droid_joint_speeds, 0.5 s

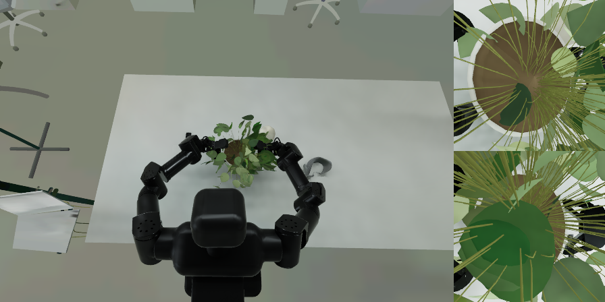R joints -32 -36 50 -64 -6 2 63, 478 -173 111, 3 65 -76, 100 -5 -1, 85. L joints -47 20 -73 -62 16 18 -49, 484 -15 108, -2 -62 -78, -100 2 0, 84. Camera 41 -24 1403, 34 0 -94, 1 -100 0

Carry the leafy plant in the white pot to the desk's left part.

[0.11, -0.05, 0.02, -0.51, 0.00, 0.38, -0.14, 0.25, 0.07, 0.39, 0.02, -0.46, 0.05, 0.07, 0.01, 0.26]
